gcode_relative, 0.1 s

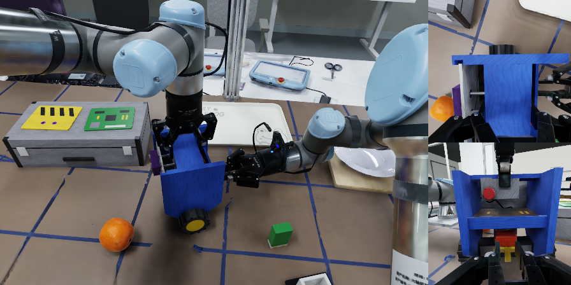R 485 22 89, -35 93 -9, 94 35 -1, 26. L 453 110 189, -1 1 -100, 33 -94 -1, 61. Camera -30 24 642, 76 3 -65, 7 -100 4

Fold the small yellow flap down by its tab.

T1 G91 G1 X-0.4 Y0.2 Z-0.4 A0.0 B0.0 C0.0 S26.2
T2 G91 G1 X0.0 Y0.0 Z0.0 A0.0 B0.0 C0.0 S21.0
